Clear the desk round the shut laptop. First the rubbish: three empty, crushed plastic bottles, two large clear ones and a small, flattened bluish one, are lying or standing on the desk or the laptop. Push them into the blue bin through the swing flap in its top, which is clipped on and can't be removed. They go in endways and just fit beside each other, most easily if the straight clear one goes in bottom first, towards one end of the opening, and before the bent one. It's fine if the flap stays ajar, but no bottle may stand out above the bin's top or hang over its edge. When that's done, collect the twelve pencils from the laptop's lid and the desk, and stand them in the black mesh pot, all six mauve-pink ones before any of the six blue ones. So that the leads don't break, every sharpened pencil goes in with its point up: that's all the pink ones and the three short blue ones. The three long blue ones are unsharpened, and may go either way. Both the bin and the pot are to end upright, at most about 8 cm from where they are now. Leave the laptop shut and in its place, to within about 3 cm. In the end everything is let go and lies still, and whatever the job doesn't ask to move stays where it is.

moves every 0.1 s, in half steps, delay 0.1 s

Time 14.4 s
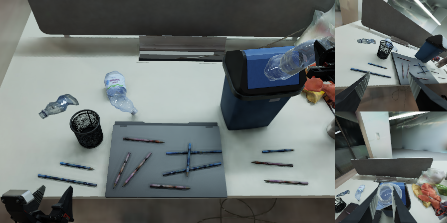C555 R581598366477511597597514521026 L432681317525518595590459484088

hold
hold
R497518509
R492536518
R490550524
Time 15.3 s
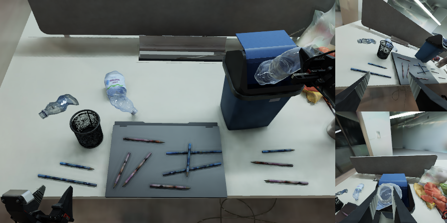C555 R578610371476511596597514522026 L432681317525518595590459484088

R490560537
R488562536496500501490
R488562536
R488564534496502501490
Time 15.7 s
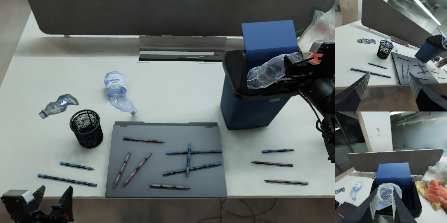C555 R575622378476513596596514523026 L432681317525518595590459484088

R488564534494502498490
R487564532494502498490
R487566532494500498490
R488560528
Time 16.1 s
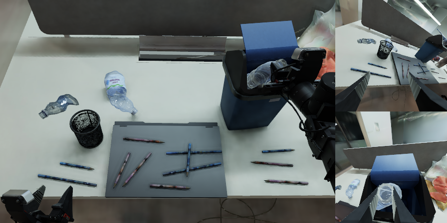C555 R572634384475517595596515522026 L432681317525518595590459484088

R490554522
R494530511
R499510504
hold
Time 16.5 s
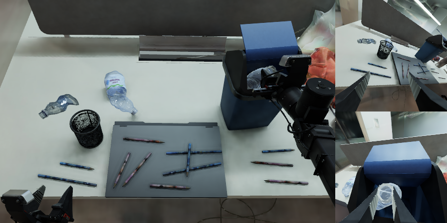C555 R570643387475519595596515523026 L432681317525518595590459484088

hold
hold
hold
hold
hold
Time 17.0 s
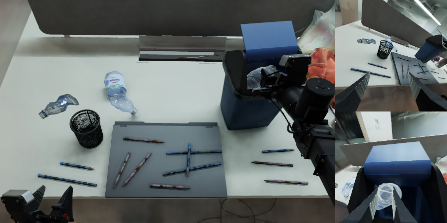C555 R571643387475518595596514522026 L432681317525518595590459484088

hold
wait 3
R500500500497500501529
R500500500497500501529
R498500499498500499524
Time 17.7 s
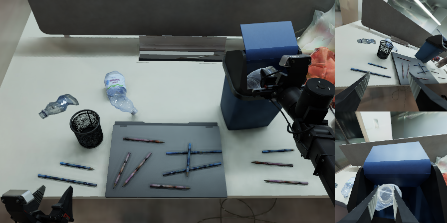C555 R571643387475519595596514522038 L432681317525518595590459484088

R500498500500500500506
hold
hold
hold
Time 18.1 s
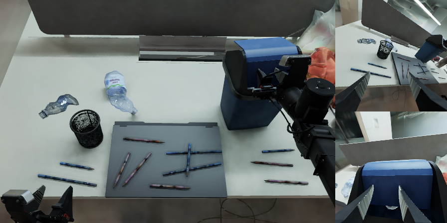C555 R571643387476519595597514522053 L432681317525518595590459484088

hold
hold
R506490470
R514478439
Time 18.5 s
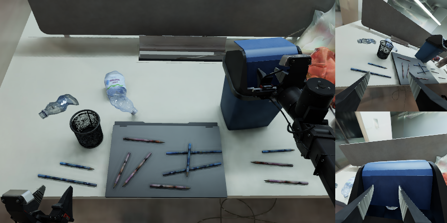C555 R571643387476519595597515522053 L432681317525518595590459484088

R488486418498490499500
R454508413492482497500
R409544433486470497500
R384560455486466497500
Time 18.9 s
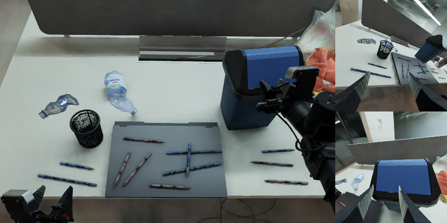C555 R567640372470520593595514528053 L432681317525518595590459484088

R374570466484464497500
R376568467486466497500
R379568472487466496500
R379574478487464496500
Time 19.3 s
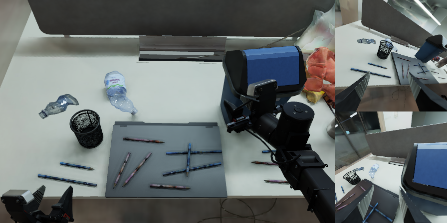C555 R543650365450528582587517547053 L432681317525518595590459484088

R381576491487466496500
R381576502487466496500
R387574521489470494500
R393574536491472495500
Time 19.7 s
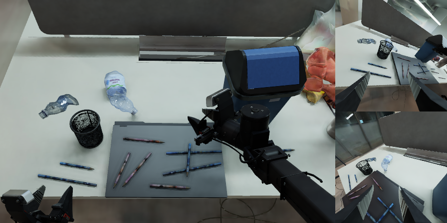C555 R520665364435537566575520563053 L432681317525518595590459484088

R404580552489478494500
R409582562489480494500
R416584567489482494500
R416586567489482494500
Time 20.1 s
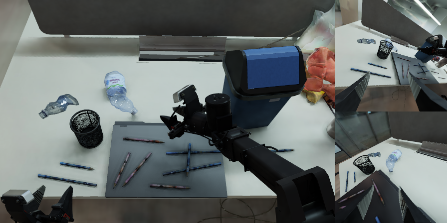C555 R502679375428543554566522572053 L432681317525518595590459484088

R419584565487484494500
R419584564487484494500
R438570547489486494500
R454560531489490494500
